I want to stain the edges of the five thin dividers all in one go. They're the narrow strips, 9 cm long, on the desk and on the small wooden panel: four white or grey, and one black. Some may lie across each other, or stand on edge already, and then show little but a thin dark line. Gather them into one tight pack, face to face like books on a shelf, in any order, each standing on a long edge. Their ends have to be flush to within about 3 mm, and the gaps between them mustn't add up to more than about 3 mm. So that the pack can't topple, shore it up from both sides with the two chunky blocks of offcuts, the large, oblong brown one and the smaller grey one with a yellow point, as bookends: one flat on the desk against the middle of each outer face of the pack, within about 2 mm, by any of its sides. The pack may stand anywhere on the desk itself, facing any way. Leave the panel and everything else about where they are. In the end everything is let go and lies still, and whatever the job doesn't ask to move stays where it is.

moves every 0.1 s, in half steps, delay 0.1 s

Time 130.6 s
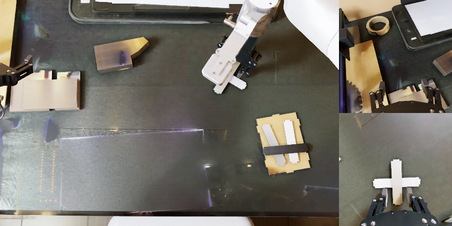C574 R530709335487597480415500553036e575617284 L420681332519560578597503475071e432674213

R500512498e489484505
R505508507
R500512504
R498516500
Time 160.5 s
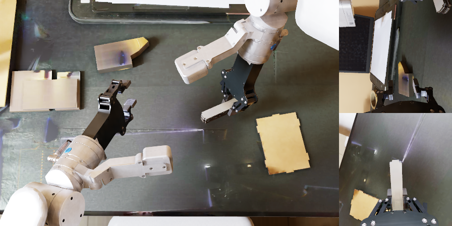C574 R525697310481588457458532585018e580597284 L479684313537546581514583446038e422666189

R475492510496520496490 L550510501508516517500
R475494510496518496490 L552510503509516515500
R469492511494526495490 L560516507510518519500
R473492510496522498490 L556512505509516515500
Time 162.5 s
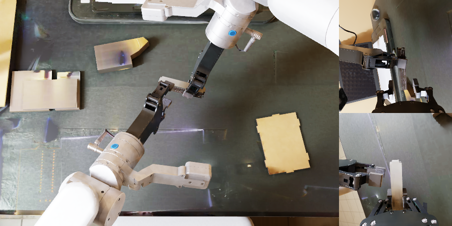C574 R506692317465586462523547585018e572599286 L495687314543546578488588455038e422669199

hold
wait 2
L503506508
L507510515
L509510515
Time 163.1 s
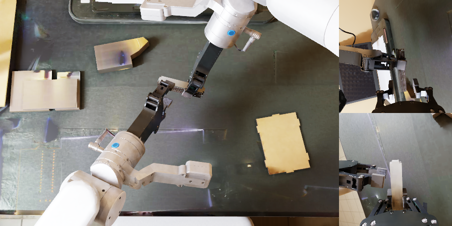C574 R505692317465586462523547585018e572599286 L496688315543546578488588454038e422669200

L507508513
L503504508
L501502508
L503504508
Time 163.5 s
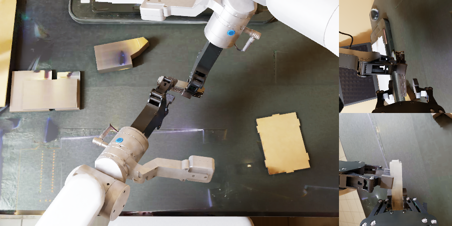C574 R505692317465586462523547585018e572599286 L497690317543546578488588454038e424670202

L505506511
L507506511
L503502508
L500500504500500500463
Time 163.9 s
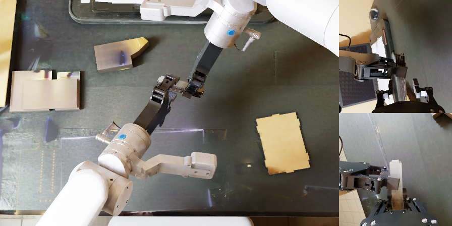C574 R505692317465586462523547585018e572599286 L498691319543546578488588454038e425671203

L500500502500500500463
L498500500500500500475
L498502500500500500487
L498502500500500500487
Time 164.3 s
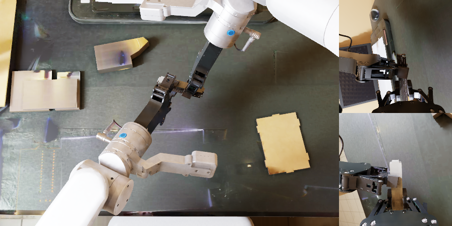C574 R505692317465586462523547585018e572599286 L498690319543546578488588455014e425671203

L498502500500500500487
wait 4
R502500500502500500516
R502500500502500500516
R502500500500500502513
hold
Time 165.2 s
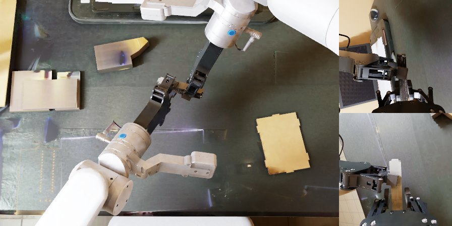C574 R505692317465586463523547585030e572599286 L498691319543546578488588454014e425671203

hold
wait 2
R513476509
R528450519502502500500
R537436530506504501500
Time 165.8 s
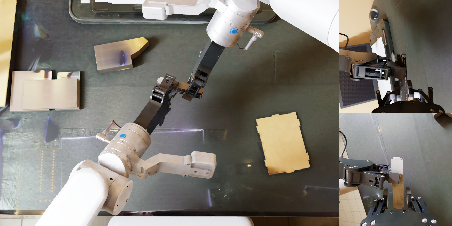C574 R507689318464585462523548585032e573598285 L498691319543546578488588454014e425671203

R524458518
R538474503510510501500
R557480491516518503500
R567474494518520506500
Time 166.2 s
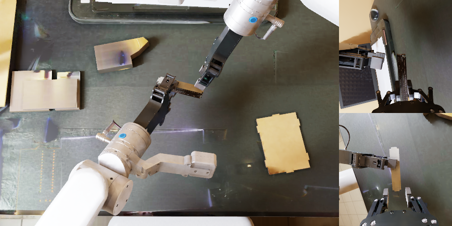C574 R513683320462587469527542586032e582592282 L498691319543546578488588454014e425671203

R560478502517518508500 L470504495488498501490
R558482507519520508500 L441508491476494502490
R549488509518518506500 L436504494480494504490
R549488509518518506500 L438504492478494504490
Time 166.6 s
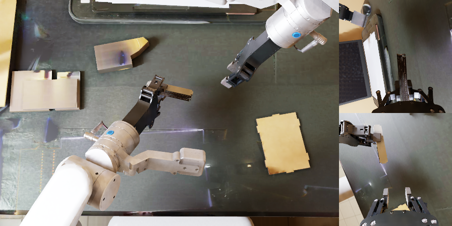C574 R525680321456589486537532587032e601590272 L491692318541554573489583445014e422670204

R551488513519520508500 L431508490474492504490
R547490512517520508500e562522441 L436502496480492504490
R545492510518520506500e556524441 L436504494480494504490
R549496509520520506500 L432508492476492504490
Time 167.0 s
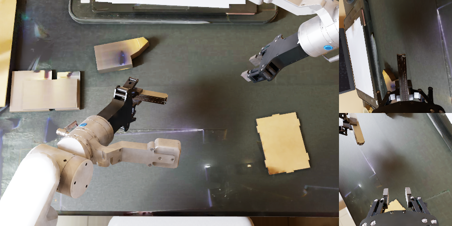C574 R535678323452587504548522585032e613592261 L479694315537567564490571431014e418669206

R545496508516518505500 L436506496478492504490
R545496508516518505500 L436504496478494504490
R547498510519520508500 L428508493475492506490e443470535
R545500508517520508500 L434506496480492504490e435462534
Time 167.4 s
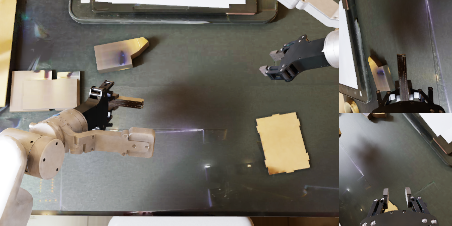C574 R544677326450584522558513581032e621596249 L467696313533579552492557418014e414667210

R546506506516520505500 L432508494477494506490
R545508508518520506500 L429510489473494506490
R540510506516518505500 L436506496478494504490e451460530
R540512504516518505500 L436510496478492504490e435442532
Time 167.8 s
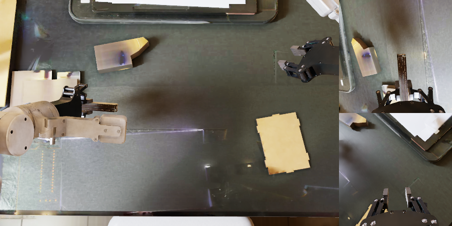C574 R553677328451577540568506573032e626599238 L454697311529587539494542409014e403660216

R542514506518520506500 L425514491473492508490
R540516504516518505500 L432514492477494506490
R520512498506510503500 L434516494477494506490
R507506495 L435520488475494506490e453432530
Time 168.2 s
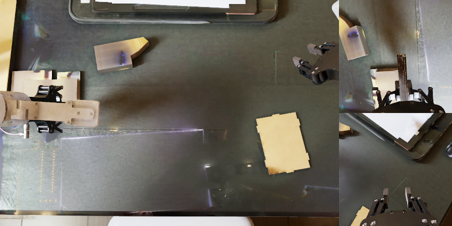C574 R560679330454570554576500565032e629601231 L442700309526593525498526403014e392649222

R498502498 L432518492477494506490
L456512496488496505490
L470512495490496503490
L470514493488498503490e484466517
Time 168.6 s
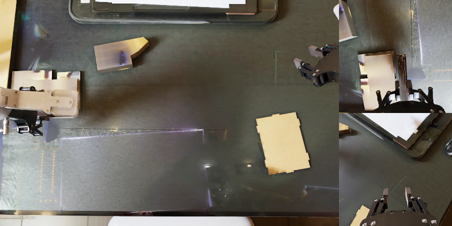C574 R560680329454571554577501564032e629601230 L432702307523596513501513401014e386640226

L466514495488498503490e484466517
L470510497490498503490
L478508496492498501490
L482508496494498501490
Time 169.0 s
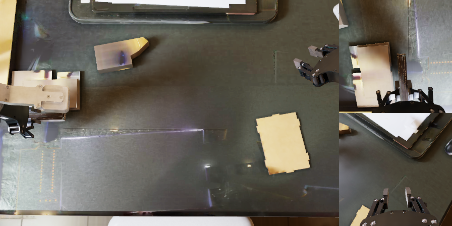C574 R560680329454571554577501564032e629601230 L427704306522597506502506400014e384635229

L482508496494498501490e489476509
L484506497494498501490e489472511
L480504498
L484506497496498502490
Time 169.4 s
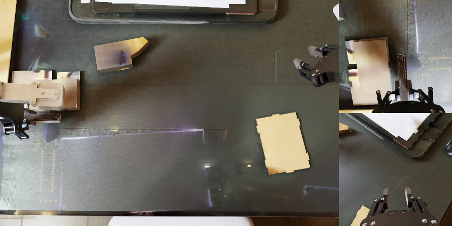C574 R560680329454571554577501564032e629601230 L424705306522598503503502400014e383632231

L490506497
L496504498e495484508
L500504498e495484506
L494502499
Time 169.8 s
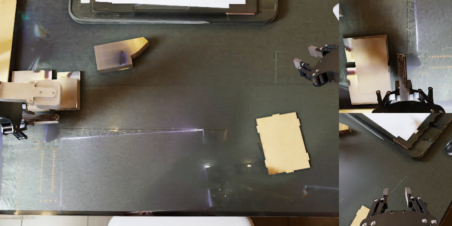C574 R560680329454571554577501564032e629601230 L423706306522598501504501400014e383630231

L496502500
L496502498
hold
hold
